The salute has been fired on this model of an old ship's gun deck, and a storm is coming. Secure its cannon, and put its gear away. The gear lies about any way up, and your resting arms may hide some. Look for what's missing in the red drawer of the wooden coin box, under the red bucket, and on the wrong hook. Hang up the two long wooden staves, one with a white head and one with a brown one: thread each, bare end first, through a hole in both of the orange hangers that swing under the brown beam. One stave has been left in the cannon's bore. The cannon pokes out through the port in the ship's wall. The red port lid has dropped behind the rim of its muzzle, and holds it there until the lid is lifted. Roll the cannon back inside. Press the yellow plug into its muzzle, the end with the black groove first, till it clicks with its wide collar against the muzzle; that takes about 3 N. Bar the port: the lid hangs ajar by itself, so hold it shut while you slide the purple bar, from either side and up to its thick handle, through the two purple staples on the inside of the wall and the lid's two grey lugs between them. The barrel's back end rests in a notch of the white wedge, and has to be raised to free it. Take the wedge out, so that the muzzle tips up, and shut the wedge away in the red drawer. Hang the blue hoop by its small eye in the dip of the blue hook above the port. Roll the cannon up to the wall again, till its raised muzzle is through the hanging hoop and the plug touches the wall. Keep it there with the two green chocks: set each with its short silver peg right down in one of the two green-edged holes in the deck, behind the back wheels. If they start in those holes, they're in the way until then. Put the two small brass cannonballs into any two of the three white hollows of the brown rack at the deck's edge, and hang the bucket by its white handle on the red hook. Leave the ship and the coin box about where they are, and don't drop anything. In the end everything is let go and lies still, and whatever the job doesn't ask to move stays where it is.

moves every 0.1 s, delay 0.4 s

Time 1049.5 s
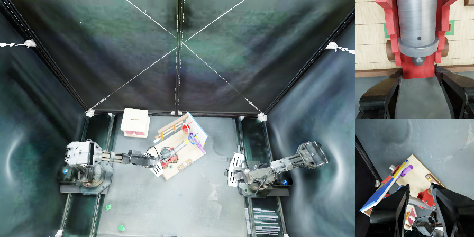C564 R564759314489590542477539411030 L474810322523596515557499418046

L501499501
L501499501
L501499501
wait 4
L505499505
L509499509
L512500511
L512501513
L512501513
L512501513
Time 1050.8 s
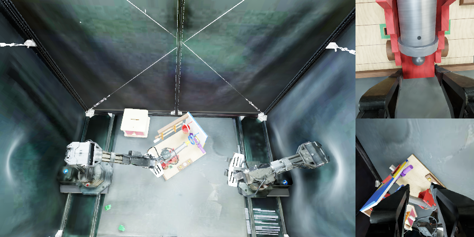C564 R564759314489590542477539411030 L476809322524596515555499416046

L511502513
L511501512
L506501510500497502490
L504501509500498502490
L504501509
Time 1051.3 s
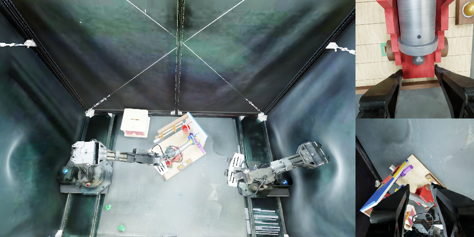C564 R564759314489590542477539411030 L482809326524596515554499416046

L505501509
L504502508
L505501508
L502501508
L500501506
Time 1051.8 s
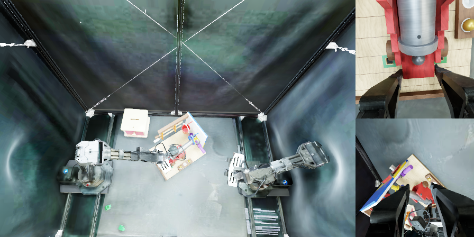C564 R564759314489590542477539411030 L486809328524596515555500416046

L501501504
L500501504
L499500504
L500500504
L499500504
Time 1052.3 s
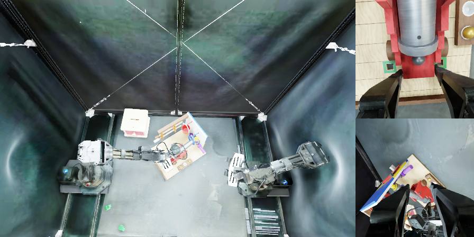C564 R564759314489590542477539411030 L488809329523596515555500416046

L499500504
L499500503
L499500504
L499500504
L500500503
L499500503
L499500503
L499500503
L499500503
L499500502
L499500502
L499500502
L500500502
L499500502
L499500503
L500500502
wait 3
L500499502
L499500503500499499490
L499500504
L498500505
L498500505
L498500504
L498500504
L498500504
L498500504
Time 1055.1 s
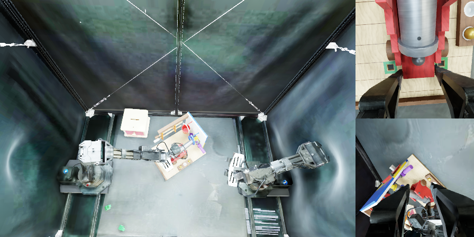C564 R564759314489590542477539411030 L487810329523596515555500416046

L499500504
L499499504
L499499504
L499499504
L499500504
L499499504
L499499504
L499499504
L498499505
L498499506
L497499507
L497498507
L497498507
L497498507
L497498507
L497498507
L497498507
L497498507
L497498507
L497498507
L497498507
L497498507
L497498507
L497498507
L497498507
L498499505
L498499504500500500490
L499499502500500500514
L500500500500500500513
L500491500500500500511
L500482493
L494473484500504500500
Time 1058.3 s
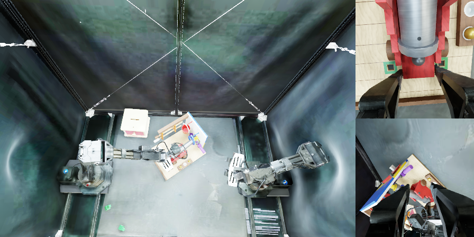C564 R564759314489590542477539411030 L487810330523596514555500416046

L487468477500505500500
L481478464500510500500
L476492452499514502500
L474502445499517503500
L481504457499513503500
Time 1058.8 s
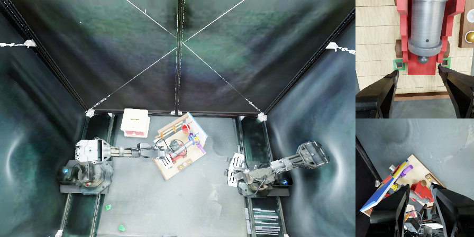C564 R564759314489590542477539411030 L486801332523596516558500418058

L480504459499513502494
L476504457500514502494
L473504450500516503500
L478504459500513503500
L477505460499513503500
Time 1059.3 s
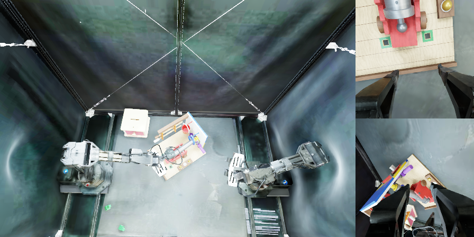C564 R564759314489590542477539411030 L479798320525596513548500412057

L473506459499513504500
L471506451500516504500
L477506461500513503500
L475506463500513503493
L472506461500513503493
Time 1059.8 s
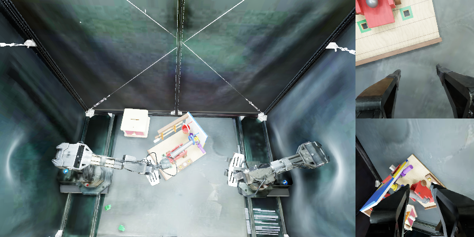C564 R564759314489590542477539411030 L472798307525596509534500406052

L469506454500516503500
L474506463500513503500
L473507465500512504500
L471507463500513504500
L466507455500516504500
